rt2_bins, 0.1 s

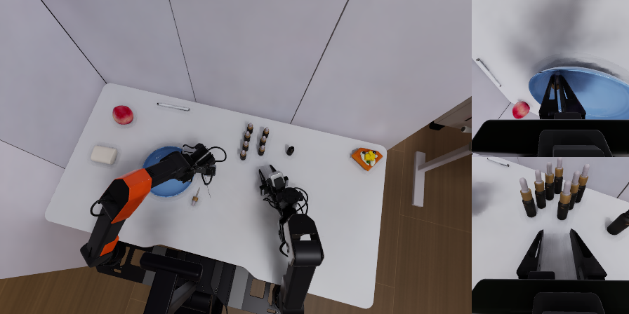R 418 -164 43, 78 54 -31, 57 -82 -1, 40. L 375 130 24, 35 25 -90, -92 -8 -38, 5. Camera 131 -117 1021, 30 7 -95, 23 -97 0

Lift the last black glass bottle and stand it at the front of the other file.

0 136 108 132 131 123 135 144 128 128 128 128 128 128 255
